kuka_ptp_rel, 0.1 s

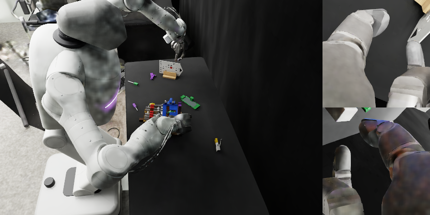R joints 75 -58 -7 105 -78 -16 -22, 443 -77 158, 8 64 -76, -98 19 5, 21, tips -44 -80 196, -42 -107 196, -24 -78 97, -5 -82 91, 16 -87 80. L joints 113 -32 -72 56 -13 22 -19, 507 413 163, -36 -21 -91, 53 75 -39, 30, tips -46 76 197, -45 114 197, -25 77 99, -5 79 94, 14 83 85. Camera 259 -829 1058, 8 68 -73, 99 -12 0

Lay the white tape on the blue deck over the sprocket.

R: GRIP(23.4)
L: PTP_REL {A1 -0.52, A2 0.01, A3 0.01, A4 -0.51, A5 -0.02, A6 -0.38, A7 0.18}
L: GRIP(29.4)
